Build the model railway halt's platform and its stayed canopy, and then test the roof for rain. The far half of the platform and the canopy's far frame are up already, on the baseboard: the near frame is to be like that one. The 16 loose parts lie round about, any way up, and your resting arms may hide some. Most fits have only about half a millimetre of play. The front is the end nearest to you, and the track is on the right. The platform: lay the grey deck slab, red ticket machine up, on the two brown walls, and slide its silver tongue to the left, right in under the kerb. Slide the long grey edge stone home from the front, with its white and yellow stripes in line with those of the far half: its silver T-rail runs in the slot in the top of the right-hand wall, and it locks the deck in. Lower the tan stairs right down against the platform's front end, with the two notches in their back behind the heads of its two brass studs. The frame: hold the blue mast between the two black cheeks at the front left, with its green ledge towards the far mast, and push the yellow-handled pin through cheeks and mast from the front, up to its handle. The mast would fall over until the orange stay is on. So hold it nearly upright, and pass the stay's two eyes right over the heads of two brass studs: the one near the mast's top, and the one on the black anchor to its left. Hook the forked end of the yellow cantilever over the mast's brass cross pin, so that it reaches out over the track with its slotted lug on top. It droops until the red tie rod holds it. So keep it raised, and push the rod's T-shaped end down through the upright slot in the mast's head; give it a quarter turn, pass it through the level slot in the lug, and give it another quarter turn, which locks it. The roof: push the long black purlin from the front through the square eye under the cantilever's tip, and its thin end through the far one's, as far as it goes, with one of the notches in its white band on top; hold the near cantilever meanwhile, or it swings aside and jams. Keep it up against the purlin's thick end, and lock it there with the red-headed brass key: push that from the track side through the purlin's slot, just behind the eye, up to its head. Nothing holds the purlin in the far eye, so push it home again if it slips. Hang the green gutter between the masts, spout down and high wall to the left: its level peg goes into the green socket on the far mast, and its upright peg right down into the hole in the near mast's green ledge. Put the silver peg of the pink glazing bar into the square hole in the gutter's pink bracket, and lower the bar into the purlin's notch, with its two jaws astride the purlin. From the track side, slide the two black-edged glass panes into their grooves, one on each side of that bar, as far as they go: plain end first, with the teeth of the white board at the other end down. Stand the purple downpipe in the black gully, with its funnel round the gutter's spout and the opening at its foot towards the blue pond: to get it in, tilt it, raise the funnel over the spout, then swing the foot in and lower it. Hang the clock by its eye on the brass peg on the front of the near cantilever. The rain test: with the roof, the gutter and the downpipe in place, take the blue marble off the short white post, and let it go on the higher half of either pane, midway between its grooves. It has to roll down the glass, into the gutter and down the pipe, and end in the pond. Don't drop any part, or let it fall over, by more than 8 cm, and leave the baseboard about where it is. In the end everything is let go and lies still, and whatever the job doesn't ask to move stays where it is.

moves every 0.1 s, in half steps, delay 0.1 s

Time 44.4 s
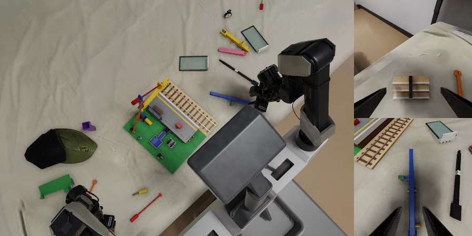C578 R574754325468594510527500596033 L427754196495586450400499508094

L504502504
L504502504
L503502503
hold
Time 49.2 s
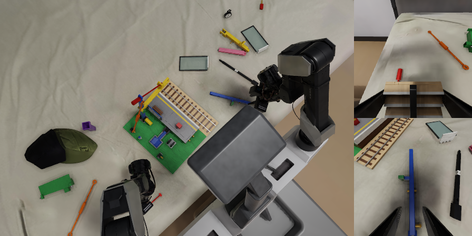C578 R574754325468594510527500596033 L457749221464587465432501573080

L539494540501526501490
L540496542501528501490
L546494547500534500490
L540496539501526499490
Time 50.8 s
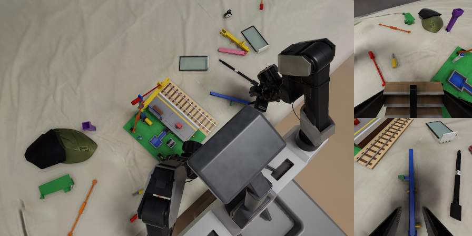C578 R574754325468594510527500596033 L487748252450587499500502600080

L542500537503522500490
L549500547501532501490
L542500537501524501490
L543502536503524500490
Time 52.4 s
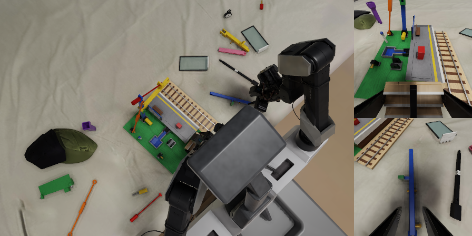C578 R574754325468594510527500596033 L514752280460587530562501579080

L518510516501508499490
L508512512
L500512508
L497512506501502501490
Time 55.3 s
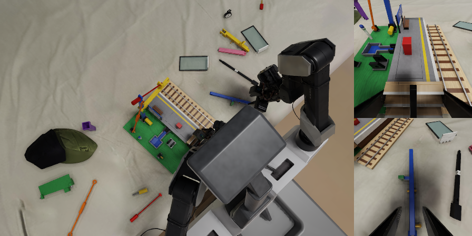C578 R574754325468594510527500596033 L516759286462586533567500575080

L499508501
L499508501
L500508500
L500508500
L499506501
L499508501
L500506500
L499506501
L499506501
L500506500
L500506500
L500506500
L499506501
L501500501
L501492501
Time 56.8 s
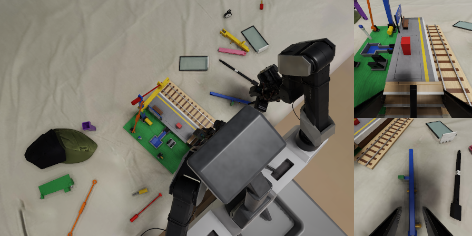C578 R574754325468594510527500596033 L516759286462586533567501574080

L501488501
L501486501
L501486496
L500486494503500497490
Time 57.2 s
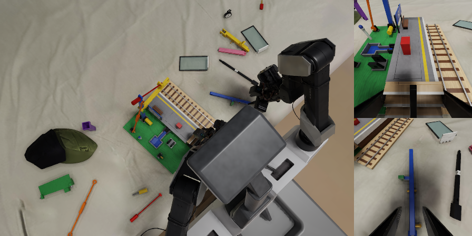C578 R574754325468594510527500596033 L516759286462587532567501574080

L500486494
L500490497
L501492499
L501492499
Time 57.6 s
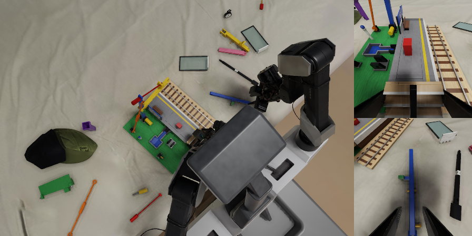C578 R574754325468594510527500596033 L516758285463587533567500575080

L501492499
L501492499
L501494499
L501496499
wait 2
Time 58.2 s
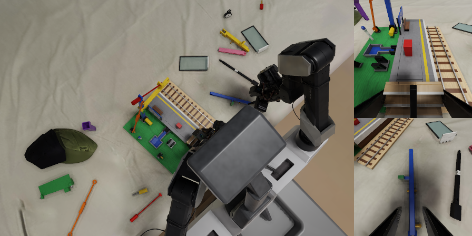C578 R574754325468594510527500596033 L516758285463587534567500575080

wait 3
L496500502
L492502500
L492506500
L494510500
L494512500
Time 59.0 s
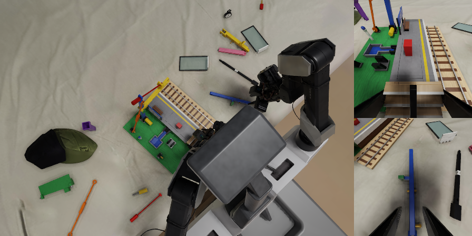C578 R574754325468594510527500596033 L516758285463586534567499574080

L496514499
L497514500
L500512503
L502512504
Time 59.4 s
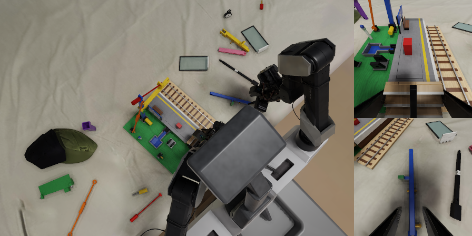C578 R574754325468594510527500596033 L516759285463586534567499574080

L502514504
L499512501
L499508501
L500508500
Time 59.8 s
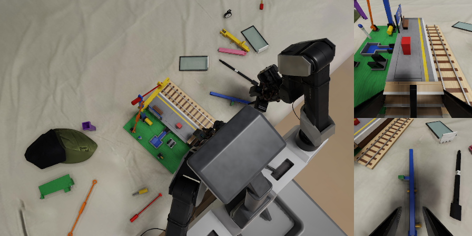C578 R574754325468594510527500596033 L517759286463586534567500574080

L499508499
L499508499
L499508501
L499508501
L499508499
L500506500
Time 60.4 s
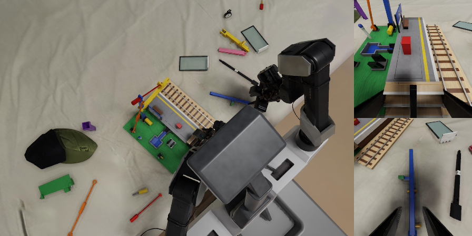C578 R574754325468594510527500596033 L516760286463587533567500574080

hold
L500494500
L500494500
L499494501
L500496503
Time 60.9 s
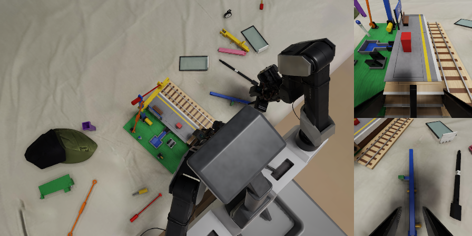C578 R574754325468594510527500596033 L516761286463587533567500575080

hold
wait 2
L499504499
L498510496
L499514499
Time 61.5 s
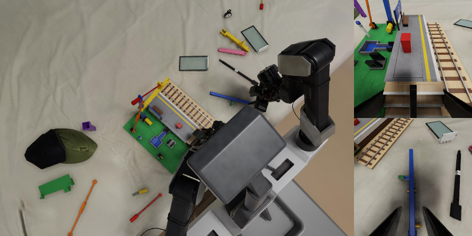C578 R574754325468594510527500596033 L516761286463587534567500574080

L497514500
L496512499
L499508499
L499506499
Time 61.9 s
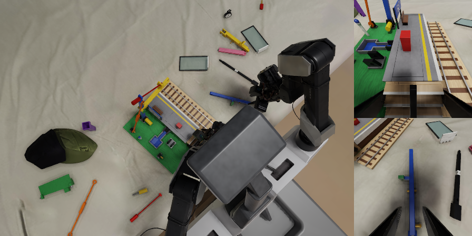C578 R574754325468594510527500596033 L516762286463587534567500574080

L499504499
L496504499
L496504499
L499504499
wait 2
L497502500499500501514
L499502501499500501512
L499502499499500501510
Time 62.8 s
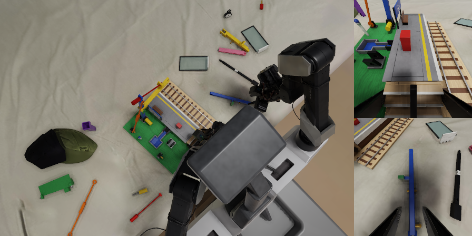C578 R574754325468594510527500596033 L516763286463586534567500574090

hold
hold
hold
L512474489
L523448480
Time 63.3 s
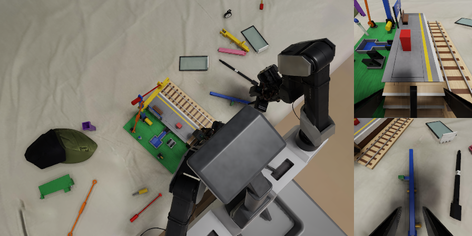C578 R574754325468594510527500596033 L516763285462587533567501575090

L511430475503494500500
L494424471504486501500
L483438474503486503500
L473448470503482503500
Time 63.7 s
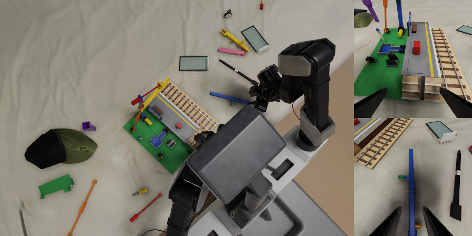C578 R574754325468594510527500596033 L515751279459586530560501580090

L465452461502476504500
L467460465502480504500
L466468466502478504494
L454476456502472504494
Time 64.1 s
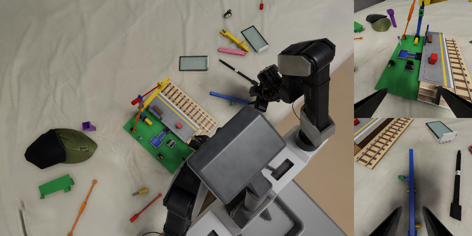C578 R574754325468594510527500596033 L509744272452585523545502589088

L464486468502482504500
L460494467500480506487
L452502454500470506487
L464502465499480504493
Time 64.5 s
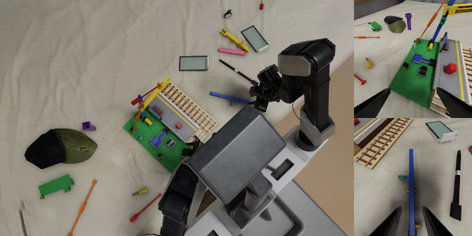C578 R574754325468594510527500596033 L501743263446583515529502596073

L463508467499482504487
L455516460503474505487
L461514465500480506493
L464518465499480504487
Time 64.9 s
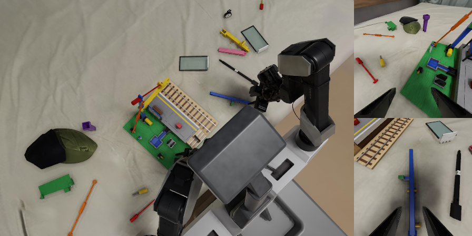C578 R574754325468594510527500596033 L495745257443582507517503599061

L460526458500474503487
L463524461497478503493
L460524461499476504490
L458528457500472506491
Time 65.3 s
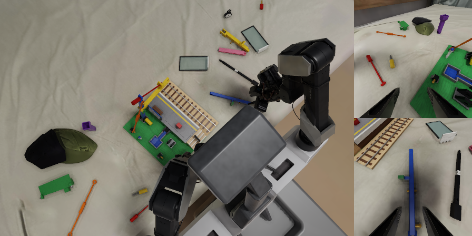C578 R574754325468594510527500596033 L488749250440580499501502600046

L463524461497480503495
L466520464497480503500
L466516464500478503500
L466516464499480504500
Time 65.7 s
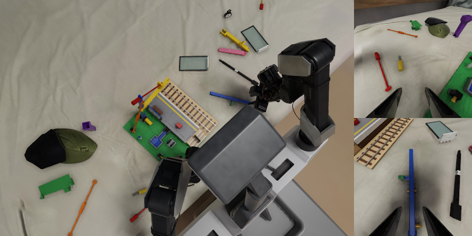C578 R574754325468594510527500596033 L481753243439579490485502599039

L477510474500486503500
L482508481500488503500
L482506481501488501500
L482504481500488500500
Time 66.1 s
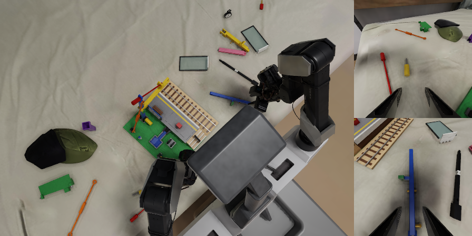C578 R574754325468594510527500596033 L477755238439578484476501597039

L485502484499490501500
L487502488500492503500
L487502488501492501500
L488502486500492500500
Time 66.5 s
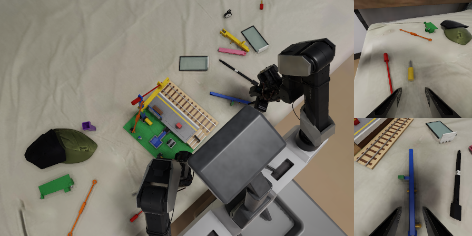C578 R574754325468594510527500596033 L474756235439577480470501595039

L488500489500492500500
L493500493501494501500
L496500496
hold
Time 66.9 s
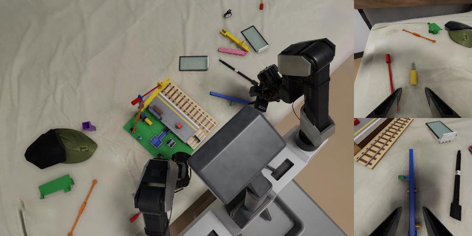C578 R574754325468594510527500596033 L472756233440577478466500594039

hold
hold
R493516502 L487514496
R487530502500496500500 L478524494
R487536499 L475526489497500500500
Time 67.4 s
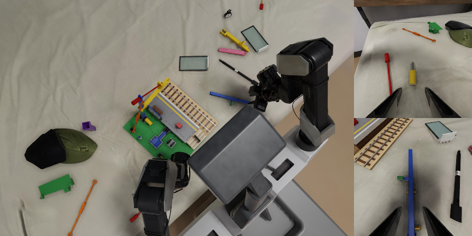C578 R573756326467594510527500596033 L470758234440577479465499594039

R491532498 L481522488
R492524500 L485518492
R492520500 L487514494
R492514503 L491510495
